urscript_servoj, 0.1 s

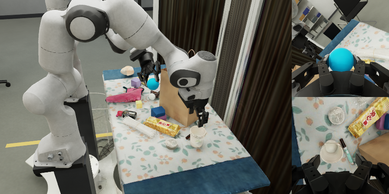R joints -33 17 28 -124 1 140 120, 572 -281 151, 4 14 -99, -14 98 13, 80. L joints -7 -3 -13 -146 -89 127 136, 417 -58 233, 6 -87 -50, -72 31 -62, 51. Camera 200 -1069 818, 15 82 -55, 98 -18 0
servoj([-0.5672, 0.2949, 0.4812, -2.1575, 0.0121, 2.4459, 2.1000]) # right
rq_move(16) # right
servoj([-0.1203, -0.0478, -0.2229, -2.5421, -1.5483, 2.2098, 2.3811]) # left
rq_move(102) # left

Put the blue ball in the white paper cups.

servoj([-0.6880, 0.1823, 0.5958, -2.2630, 0.2933, 2.4238, 1.7860]) # right
rq_move(15) # right
